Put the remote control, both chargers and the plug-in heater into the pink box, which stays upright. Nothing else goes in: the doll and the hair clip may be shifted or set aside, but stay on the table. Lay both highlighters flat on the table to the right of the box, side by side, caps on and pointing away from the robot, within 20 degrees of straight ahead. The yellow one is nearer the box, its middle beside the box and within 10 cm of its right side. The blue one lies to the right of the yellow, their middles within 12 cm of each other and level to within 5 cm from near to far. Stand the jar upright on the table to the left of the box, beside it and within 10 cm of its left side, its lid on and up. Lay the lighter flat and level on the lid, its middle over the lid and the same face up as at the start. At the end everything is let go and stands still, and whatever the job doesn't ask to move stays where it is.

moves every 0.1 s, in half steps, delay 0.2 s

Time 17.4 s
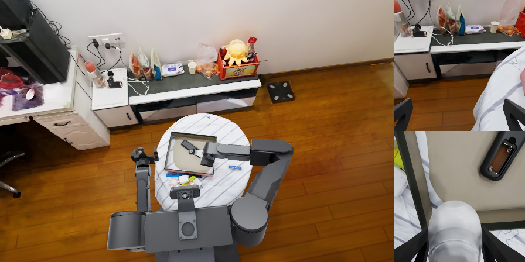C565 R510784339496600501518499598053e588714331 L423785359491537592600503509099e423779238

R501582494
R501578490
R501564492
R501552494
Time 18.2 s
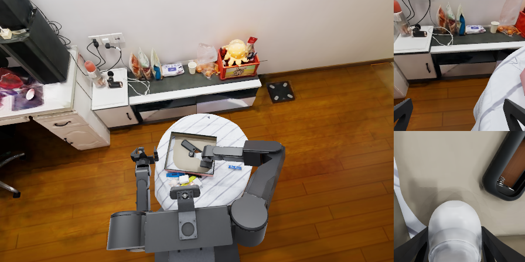C565 R511802341498600501519499598053e582720332 L423785359491537592600503509099e423779238

R495514492
R497514492
R497512492498498498520
R500508498500500498520
R500502500500500500519
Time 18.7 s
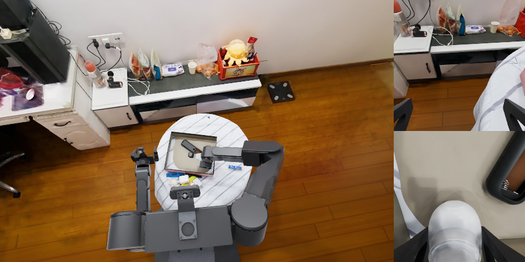C565 R510803340499600501518500598061e582721332 L423785359491537592600503509099e423779238

hold
hold
hold
hold
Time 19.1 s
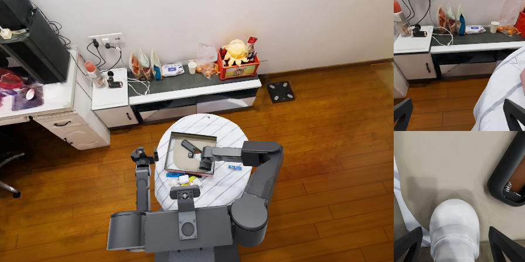C565 R510803340499600501518499598072e582721332 L423785359491537592600503509099e421778238

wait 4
R500480500 L511496487493516505500
R500458500 L522494474489534511500
R494428499 L513484467490540517495
R495406508 L513488463490538519495
R531402513506498505493 L523490464490540517493
R564414502506496505493 L529490462490542517500
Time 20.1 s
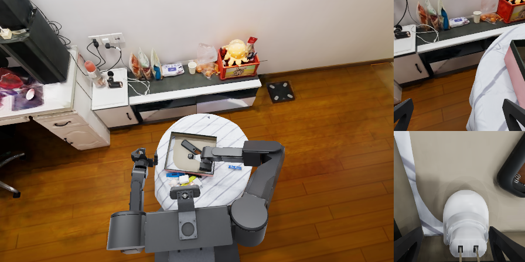C565 R511795338501600498518502598072e585717331 L426784355509545589598511484095e410775236

R611452492502498502485e599430450 L521490464490540519495
R623480489502498502490e600440437 L523492462490540517500
R634498488502498498484 L525492464492542517495
R634502486502498498490 L523490466494542520500
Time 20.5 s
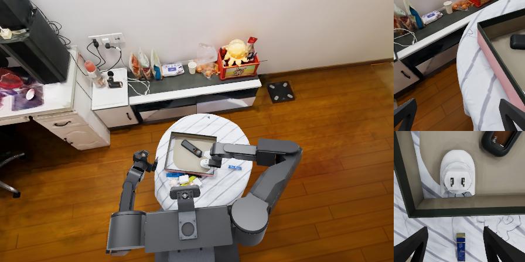C565 R528786338498600499516501599054e599707324 L432784348529554579588518455089e396768236

R612502486500500498488 L521490470496540522495
R593498494502502498494 L524484474496540520500
R550496504 L527486472496542518495
R519492512 L525486472498542518500
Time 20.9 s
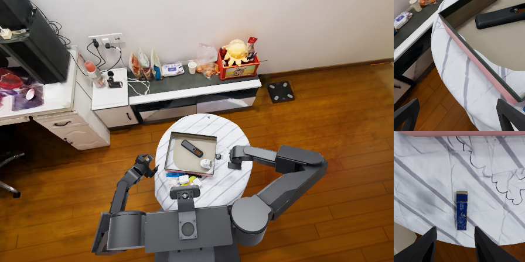C565 R550788333498600498513502599037e613700312 L436785340542564565568524431083e385761239

R501492512 L523490472498540520495
R499492510 L525490470498540520500
R499492510 L527490470500542518495
R499492510 L525492470500542520500
